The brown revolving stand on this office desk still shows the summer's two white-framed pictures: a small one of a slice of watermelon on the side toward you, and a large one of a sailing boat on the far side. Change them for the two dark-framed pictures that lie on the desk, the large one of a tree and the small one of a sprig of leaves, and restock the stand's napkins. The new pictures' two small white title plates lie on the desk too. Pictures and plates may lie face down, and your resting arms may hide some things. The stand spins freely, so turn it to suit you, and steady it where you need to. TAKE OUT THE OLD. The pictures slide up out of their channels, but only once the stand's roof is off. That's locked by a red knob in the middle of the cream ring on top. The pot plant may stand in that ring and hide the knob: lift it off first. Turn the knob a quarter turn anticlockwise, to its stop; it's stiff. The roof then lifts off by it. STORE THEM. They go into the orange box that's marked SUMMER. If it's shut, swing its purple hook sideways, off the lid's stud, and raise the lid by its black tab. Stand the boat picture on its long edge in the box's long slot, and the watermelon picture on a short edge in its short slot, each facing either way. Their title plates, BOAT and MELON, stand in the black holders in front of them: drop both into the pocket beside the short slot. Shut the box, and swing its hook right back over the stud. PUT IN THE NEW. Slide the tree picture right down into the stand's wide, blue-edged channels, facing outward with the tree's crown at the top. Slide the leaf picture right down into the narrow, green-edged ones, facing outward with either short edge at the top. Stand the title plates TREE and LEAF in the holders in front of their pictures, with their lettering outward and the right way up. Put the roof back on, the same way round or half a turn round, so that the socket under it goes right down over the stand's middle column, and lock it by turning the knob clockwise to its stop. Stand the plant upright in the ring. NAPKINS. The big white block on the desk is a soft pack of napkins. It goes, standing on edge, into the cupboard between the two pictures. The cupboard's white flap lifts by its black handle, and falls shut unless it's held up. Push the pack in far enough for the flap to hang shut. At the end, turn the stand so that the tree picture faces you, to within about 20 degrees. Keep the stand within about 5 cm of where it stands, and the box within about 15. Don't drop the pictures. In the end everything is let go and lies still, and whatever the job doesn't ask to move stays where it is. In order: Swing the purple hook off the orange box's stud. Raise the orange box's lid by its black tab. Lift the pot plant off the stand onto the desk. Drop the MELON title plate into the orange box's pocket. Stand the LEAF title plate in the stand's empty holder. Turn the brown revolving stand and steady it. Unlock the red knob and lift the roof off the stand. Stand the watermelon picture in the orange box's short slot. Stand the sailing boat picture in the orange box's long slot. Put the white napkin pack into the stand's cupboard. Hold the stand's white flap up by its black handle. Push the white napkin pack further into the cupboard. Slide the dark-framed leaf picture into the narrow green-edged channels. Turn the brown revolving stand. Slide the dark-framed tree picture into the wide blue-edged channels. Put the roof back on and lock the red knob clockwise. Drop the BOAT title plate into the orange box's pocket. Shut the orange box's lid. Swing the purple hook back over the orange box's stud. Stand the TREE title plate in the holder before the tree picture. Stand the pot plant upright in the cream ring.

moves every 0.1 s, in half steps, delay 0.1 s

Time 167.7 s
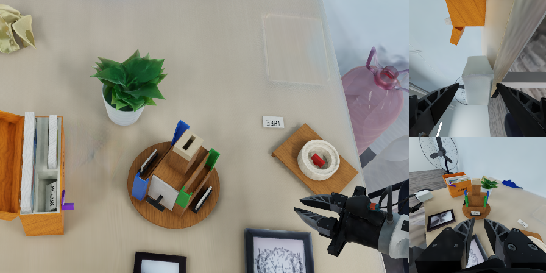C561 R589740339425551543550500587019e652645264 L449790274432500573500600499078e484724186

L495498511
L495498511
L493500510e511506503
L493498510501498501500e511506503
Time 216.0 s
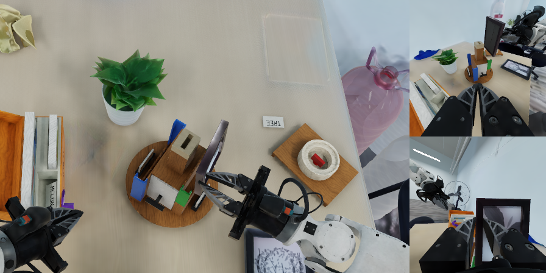C561 R538730347409491539540481589015e658704280 L484740330566550556565500424000e428671224

R490498513496506510490
R490500513494506509490
R490498507496504507490
R490498507497504509490
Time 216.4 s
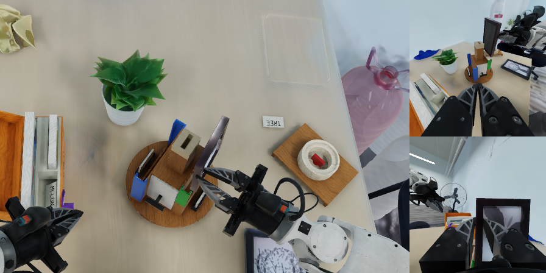C561 R537731349411487544545485588015e656707282 L484740330566550556565500424000e428671224

R492498509497504509490
R492500509496504507490
R493498507497504506490
R493498502
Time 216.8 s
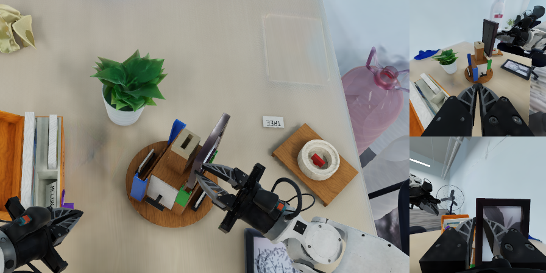C561 R537731352413484547549489586015e655709283 L484740330566550556565500424000e428671224

R494498497
R496496499
R496496499
R496496499
hold
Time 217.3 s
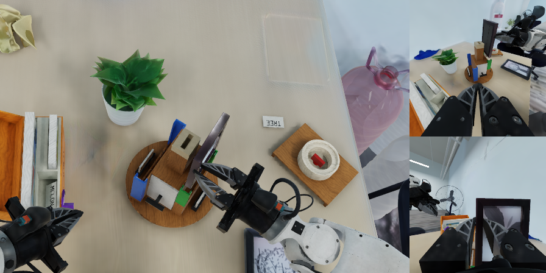C561 R536731352414484548550489586015e654710283 L484740330566550556565500424000e428671224

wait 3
R500508497500502500490
R500514494501506501490
R500518494
R497518494
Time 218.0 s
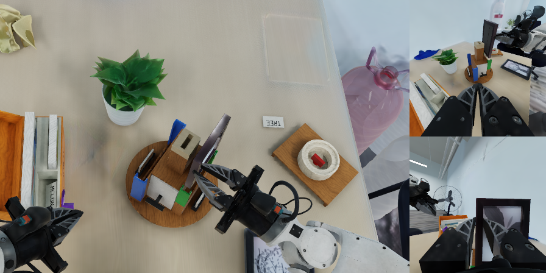C561 R536731352415483550552489585015e654711283 L484740330566550556565500424000e428671224

R500518500
R500518500
R496512496499498499490
R494508492
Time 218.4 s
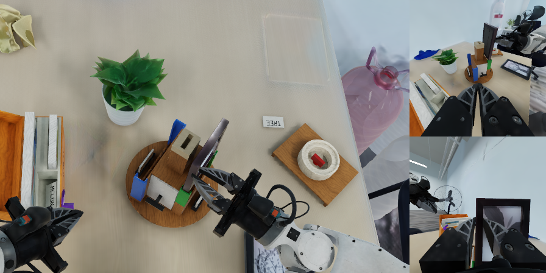C561 R536735351415482550552489585015e653712284 L484740330566550556565500424000e428671224

R496508493
R497512494
R497516497
R499516499
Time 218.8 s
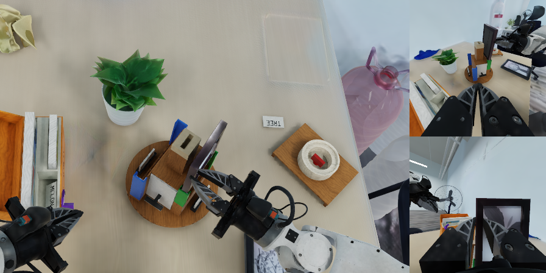C561 R535736351415482549551489585015e653713284 L484740330566550556565500424000e428671224

R499516499
R500516497
R500512497
R499508499
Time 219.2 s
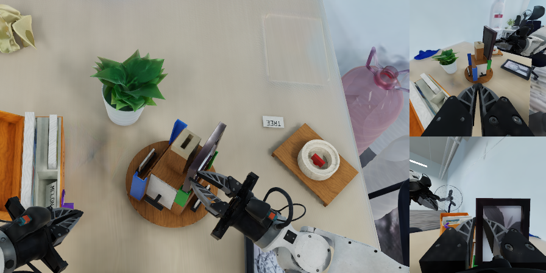C561 R535738351415482549551489585015e652714284 L484740330566550556565500424000e428671224

R499504499
R499504496
R499504496
R500504497
R500504497
R500502497
R499502499
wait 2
R503524506492502503490
R507542510486504509490
R506546511486504509490
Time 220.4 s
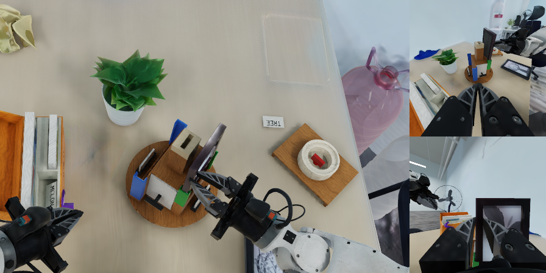C561 R536740351415482550552493585015e652715284 L484740330566550556565500424000e428671224

R502532507492502503490
R500520503
R500518503
R500522503
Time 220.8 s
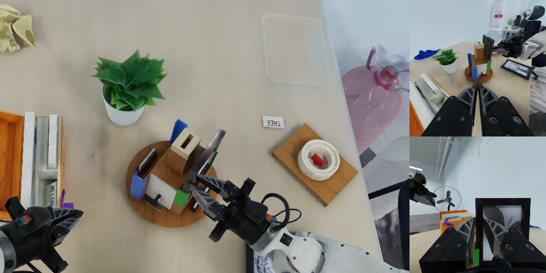C561 R537746352416483552553499585015e650717285 L484740330566550556565500424000e428671224

R500518503
R500514503
R500510503
R500510503499502501490
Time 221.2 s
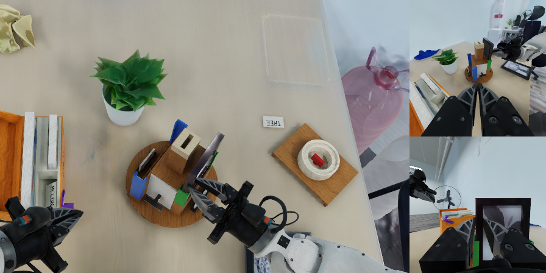C561 R537750352416483552553499585015e649719285 L484740330566550556565500424000e428671224

R500510503
R500510503
R500508503
Re500510492
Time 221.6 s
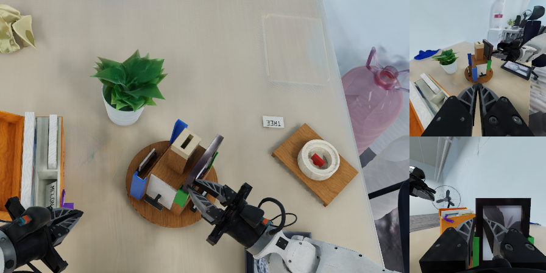C561 R537752352417483553554500584015e648720285 L484740330566550556565500424000e428671224

Re500508492
hold
hold
hold
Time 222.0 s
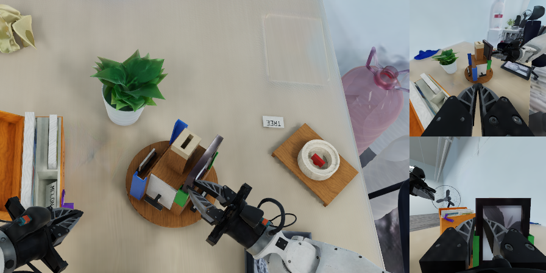C561 R537753353417483553554500584015e648721284 L484740330566550556565500424000e428671224

hold
hold
R501498501500500500514
R501498501500500500514
R501498501500500500511
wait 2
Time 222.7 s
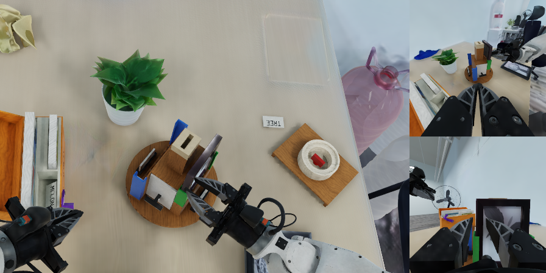C561 R536753353417483553553500585027e648721284 L484740330566550556565500424000e428671224

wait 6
R506504491497502497500
R512508484496504496500
R514512480496502496500
R512514484496502496500
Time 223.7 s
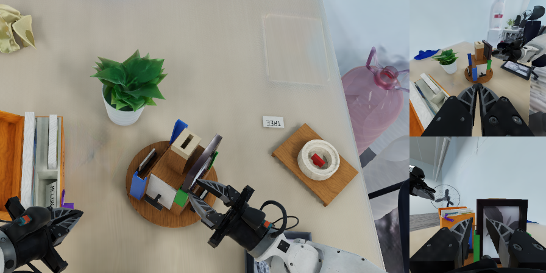C561 R538752352417485554555500584027e649720283 L484740330566550556565500424000e428671224

R510510487
R508508489497502497500
R508508489
R508508489497502497500
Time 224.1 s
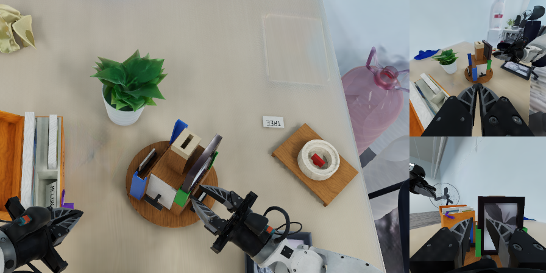C561 R540754349418488555556500583027e651719281 L484740330566550556565500424000e428671224

R505510489
R504508490
R503506494
R503502497
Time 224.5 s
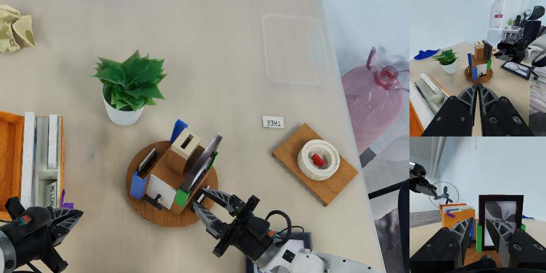C561 R541755348418489556556501583027e652718280 L484740330566550556565500424000e428671224

R500502497
hold
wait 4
R493516485488508489472
R485528469480516478472
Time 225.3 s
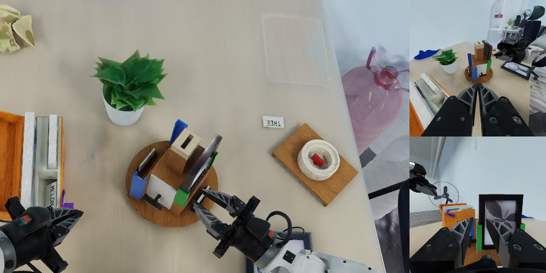C561 R541756347419492558558501582021e652718280 L484740330566550556565500424000e428671224

R475538468476516476485
R471546481476516476500
R462552494478514479500
R456554502480514483500
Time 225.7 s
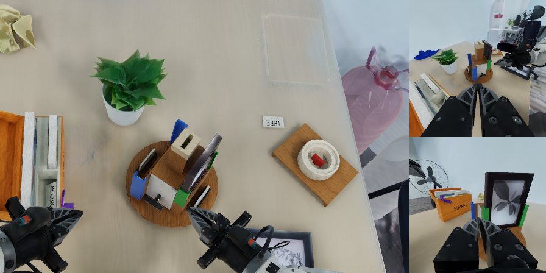C561 R538765343427514566567502574000e652719279 L484740330566550556565500424000e428671224

R462542505486510489500
R461540506486508489500
R463548509484510485500
R462536511487510487500e451548508
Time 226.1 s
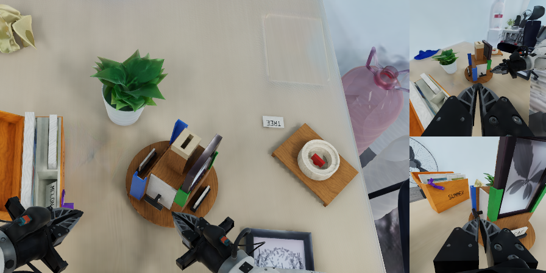C561 R532776344436532570574502567000e645727283 L484740330566550556565500424000e428671224

R473516508494506494500e469532501
R479520499493504496500
R482526502493506493500
R480520506494506494500
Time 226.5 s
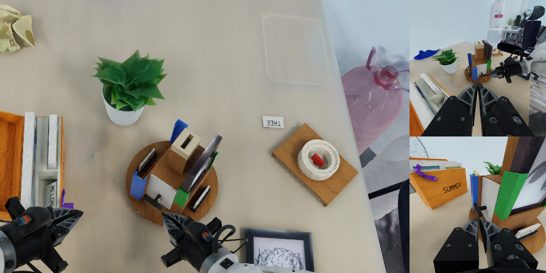C561 R527783346443542571578501562000e637734285 L484740330566550556565500424000e428671224

R483516503493504496500
R487512504494502497500
R489508506497502497500
R492506506497502497500
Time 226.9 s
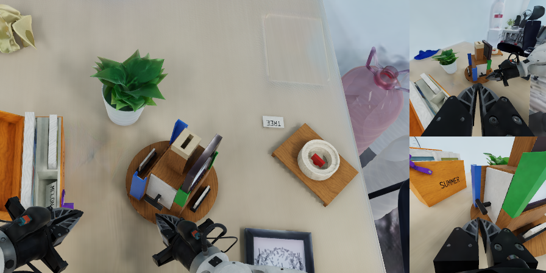C561 R524787346447547570580501560000e633736286 L484740330566550556565500424000e428671224

R490504504497502497500
R492506506
R492506506499502499500
R494504506
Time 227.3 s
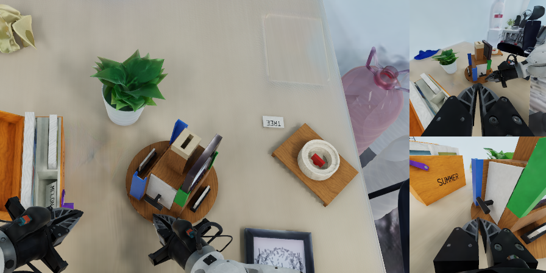C561 R523789347449550570581500559000e631738287 L484740330566550556565500424000e428671224

R494498503
R497498503
R499498504
R500498503
R500496503
R499498501
R499498501
R499506501
R500514503
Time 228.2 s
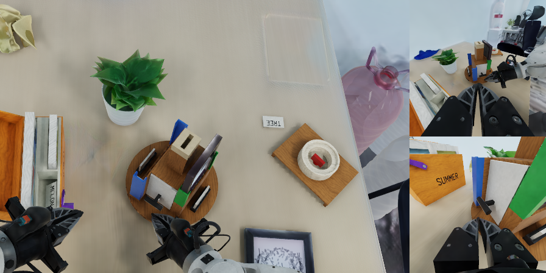C561 R522789347449550570581500558000e630738287 L484740330566550556565500424000e428671224

R500516500
R500516497
R510512493499498499500
R521506487499494499500
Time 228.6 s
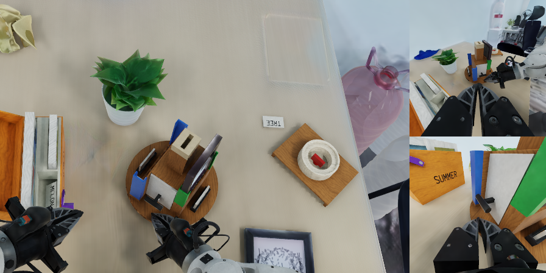C561 R523791348449549570581500559000e630738287 L484740330566550556565500424000e428671224

R538506487499490499500
R549506489500490497500
R557506496500490497500
R558506498500488497500
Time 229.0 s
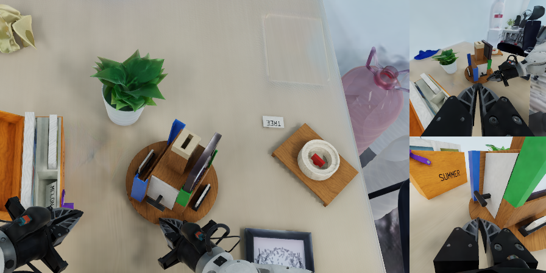C561 R528791345444550566576501565000e636734286 L484740330566550556565500424000e428671224

R561506506500488497500
R562506510500488497500
R563506516501490496500
R561506520501490496500e534468482
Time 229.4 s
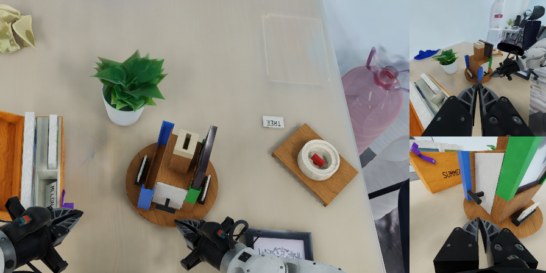C561 R537791345437549560569502572000e645726284 L484740330566550556565500424000e428671224

R557506524501488496500
R554508525500490497500
R550506529500490497500
R550506535500490497500
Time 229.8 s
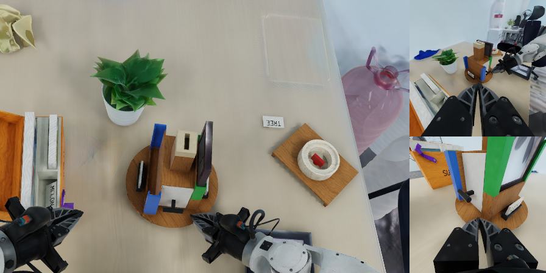C561 R545791348432549554563501578000e650721282 L484740330566550556565500424000e428671224

R546506542500490497500
R543506545501490496500
R539506546501490496500
R533506546500488497500
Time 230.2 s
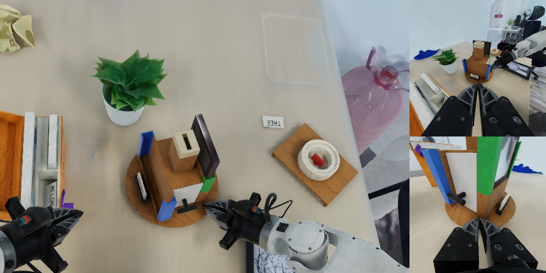C561 R552791355427549548555501583000e651717283 L484740330566550556565500424000e428671224

R526506548500488497500
R519506549501490499500
R512504548501488499500
R509506548500488497500
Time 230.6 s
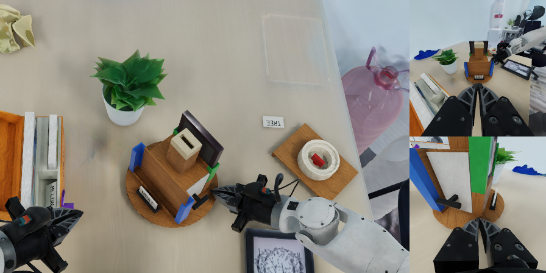C561 R556791364423549541548500588000e649717287 L484740330566550556565500424000e428671224

R502504547500490497500
R498504540499492499500
R496504530500492500500e473516519
R497506517e485514507
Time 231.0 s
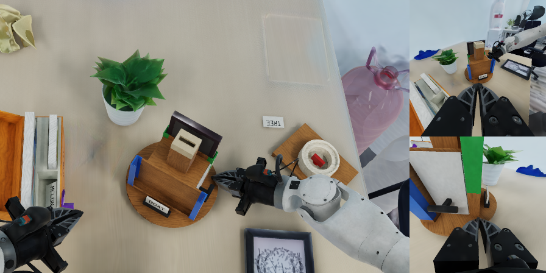C561 R557791374420550534539500592000e644719293 L484740330566550556565500424000e428671224

R496506510500498500500
R494506509499496499500
R495506511499496499500
R496506510499496499500
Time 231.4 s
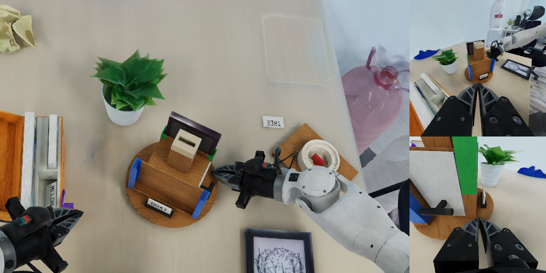C561 R557791377420550533537500593000e641720295 L484740330566550556565500424000e428671224

R496506507
R496506507500496500500
R496506507
R497506506
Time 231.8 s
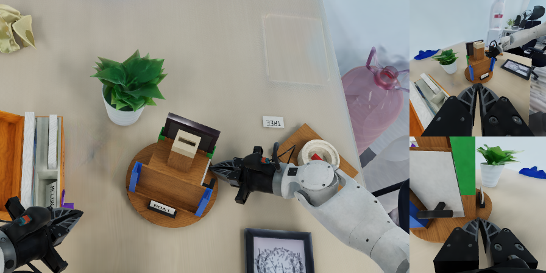C561 R556791379419549531535500594000e639721297 L484740330566550556565500424000e428671224

R499506501
R500506497
R501506496
R501506496
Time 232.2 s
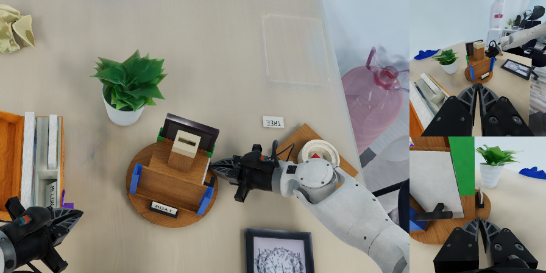C561 R555791380418549530535500594000e638721298 L484740330566550556565500424000e428671224

R501506496
R501504496
R501504496
R501504496
R503504497
R503504497
R511470494499498499500
R520436488
R520450483497508489500
R512484476495512479500
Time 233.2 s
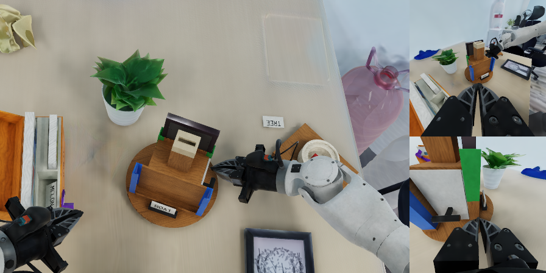C561 R557786377420553529535501594000e642718296 L484740330566550556565500424000e428671224

R502500466493508482500
R500500477496508487500
R500502486497506489500
R497502486497504492500
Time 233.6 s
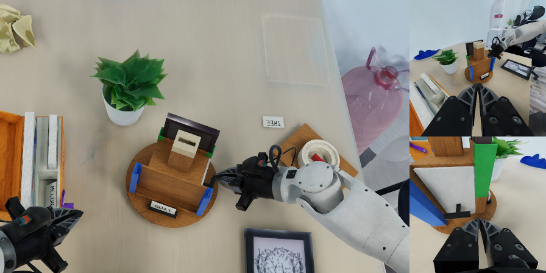C561 R558787371430564531541501591000e646715293 L484740330566550556565500424000e428671224

R497500492498504493500
R497498494499504496500
R499498496499504496500
R500500494499504496500
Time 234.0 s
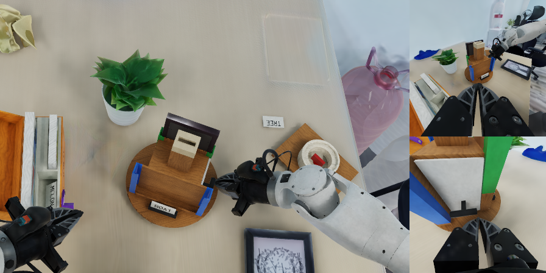C561 R557789369434569531543501590000e646714293 L484740330566550556565500424000e428671224

R498500493499504496500
R500500494
R499498499
hold
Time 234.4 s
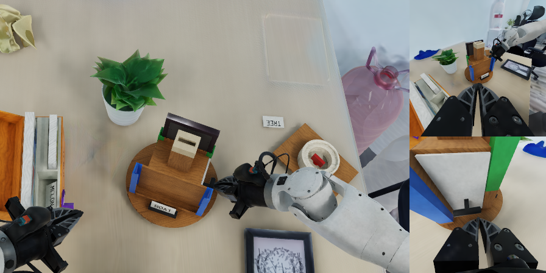C561 R557789367437571531545500589000e647714293 L484740330566550556565500424000e428671224

R500494503
R500494503
R500496503
R500496503
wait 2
R499506501
R499514501
R497518500
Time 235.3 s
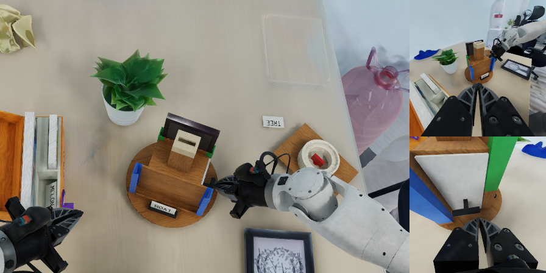C561 R558789367437570532545500589000e647714293 L484740330566550556565500424000e428671224

R497516497
R496510510500496500500
R498508520499494499500
R496508527499492499500
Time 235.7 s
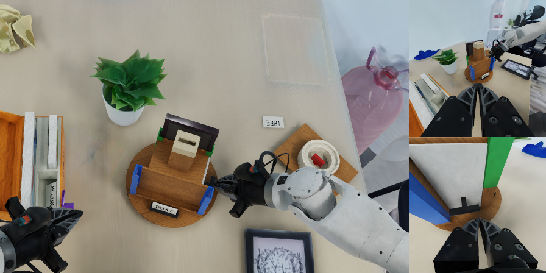C561 R558791370436570532544500590000e645715294 L484740330566550556565500424000e428671224

R495506526499490499500
R495506523500492497500
R496506513
R496508510499496499500
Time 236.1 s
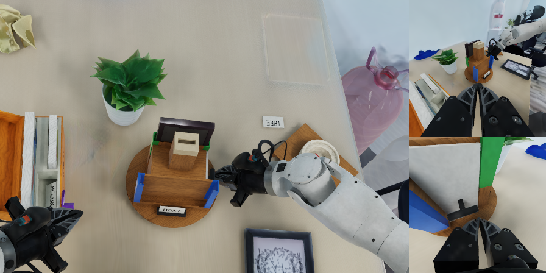C561 R557791375435570528540500592000e642716298 L484740330566550556565500424000e428671224

R496508510499494499500
R495506511
R494506509499496499500
R496508507
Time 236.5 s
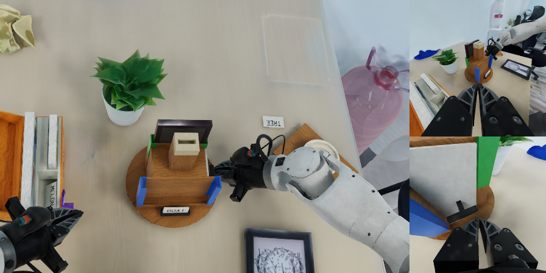C561 R556791377434570527537500593000e640716300 L484740330566550556565500424000e428671224

R496508507499496499500
R496506507
R496506504
R497508500
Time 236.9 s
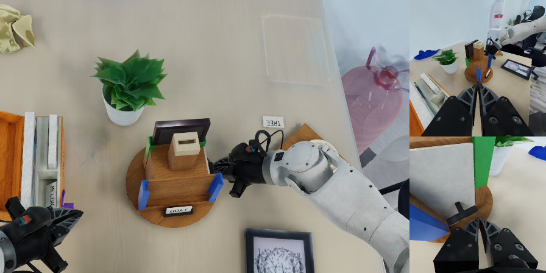C561 R556791379433570525535500594000e638716302 L484740330566550556565500424000e428671224

R500508497
R500508494
R500506494
R500506494
R501506496
R501506496
R500506494
R507472493499498499538
R514438491499498499538
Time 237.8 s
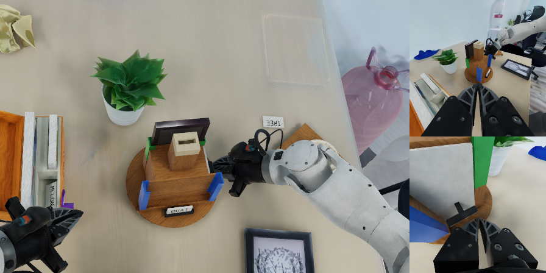C561 R556791379434571524535501594005e638715301 L484740330566550556565500424000e428671224

R535438484497512497527
R552460472493524493508
R542488471493516493500
R542498468491520492500
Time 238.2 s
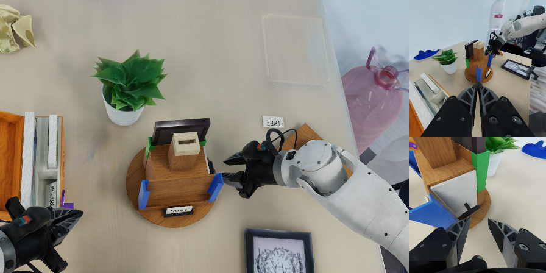C561 R562782374438574527543503590036e646711296 L484740330566550556565500424000e428671224

R549502458489530492500
R557504447486532492500
R561510445484532490500
R559508448486532489500
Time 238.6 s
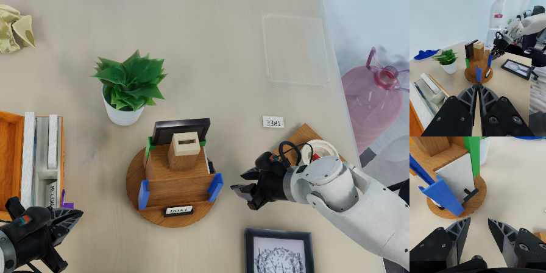C561 R571782366449580532561507579036e652708289 L484740330566550556565500424000e428671224

R557508447486532489500
R557506447484532490500
R557506447484532490500
R557506447486530489500
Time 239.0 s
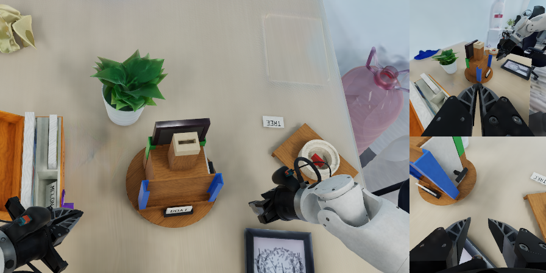C561 R582784356463587534579510561036e657705281 L484740330566550556565500424000e428671224

R557506447486530489500
R559506448486532489500
R557504450486532489500
R554504450484532490500
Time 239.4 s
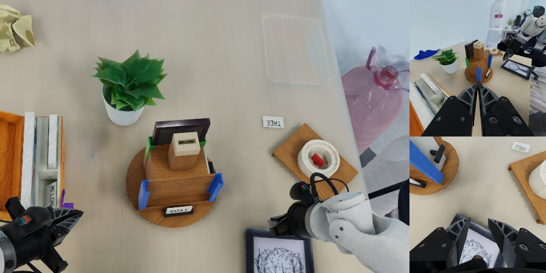C561 R594785345478593531591509540036e661700275 L484740330566550556565500424000e428671224

R556502451486532489500
R552502455487530490500
R543504461489524492500
R536502468491520492500
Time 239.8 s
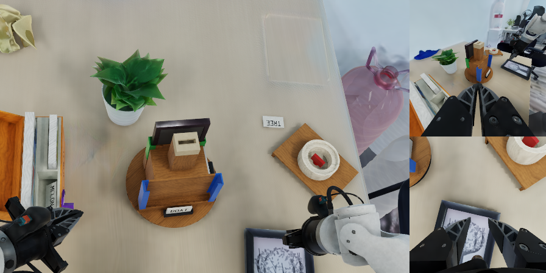C561 R603786337489596525598506520036e662696271 L484740330566550556565500424000e428671224

R520500483496510496500
R515500487496508499500
R518502484496510499500
R520502486496510496500
